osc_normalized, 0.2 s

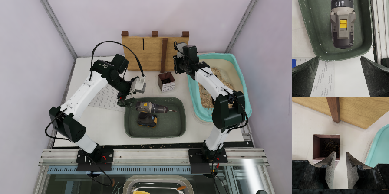R 472 -161 199, 75 27 -60, 33 -94 -1, 21. L 233 87 240, -13 -61 -78, -98 19 1, 85. Camera -177 -3 949, 51 3 -86, 0 -100 -3

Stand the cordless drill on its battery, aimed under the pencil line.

[-0.132, -0.099, 0.120, 0.015, -0.018, -0.052, 0.49, 0.000, 0.000, 0.000, 0.000, 0.000, 0.000, -0.98]
